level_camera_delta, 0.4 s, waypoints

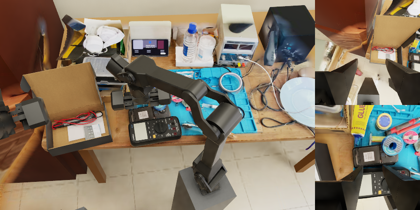R -52 760 488, 2 97 22, 99 -4 11, 38. L -346 546 309, -22 79 57, 93 0 37, 55. Camera 859, 0 84 54, 100 0 0

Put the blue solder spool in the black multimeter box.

R521508521517501500521 L500500500500500500501
